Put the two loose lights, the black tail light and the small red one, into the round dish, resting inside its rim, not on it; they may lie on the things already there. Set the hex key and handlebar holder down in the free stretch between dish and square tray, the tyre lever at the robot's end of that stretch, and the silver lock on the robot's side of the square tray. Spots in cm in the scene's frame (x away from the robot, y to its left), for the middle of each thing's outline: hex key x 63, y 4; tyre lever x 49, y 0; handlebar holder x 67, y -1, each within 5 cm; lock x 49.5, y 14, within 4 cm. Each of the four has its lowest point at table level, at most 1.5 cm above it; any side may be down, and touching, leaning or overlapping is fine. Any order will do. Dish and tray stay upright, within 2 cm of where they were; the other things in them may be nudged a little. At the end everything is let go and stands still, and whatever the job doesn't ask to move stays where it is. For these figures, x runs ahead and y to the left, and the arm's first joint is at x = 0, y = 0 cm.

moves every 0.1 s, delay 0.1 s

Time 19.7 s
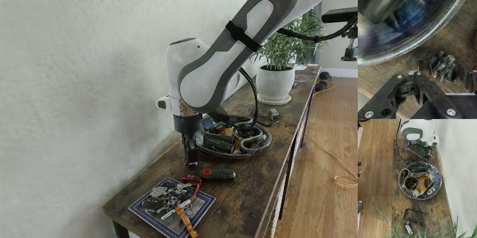C525 R503602384501600500514500401048e586470332

R501497499
R501498499
hold
hold
hold
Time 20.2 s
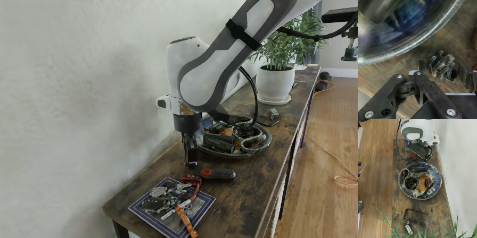C525 R503601384501600500514500401048e586469331

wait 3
R501487499
R500474499
R511458490502502501500
R521448480504504501500
R537457466506507500514
R548469456509510500514
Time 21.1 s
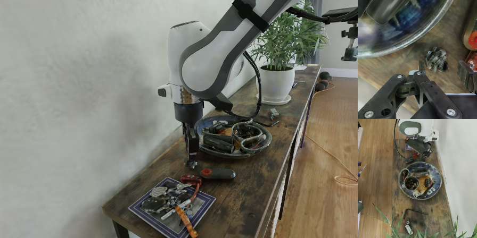C525 R505591382501600502512501401050e590462328

R549491458510510501511
R546508463511509502500
R533520477509506502500
R520525489506504502500
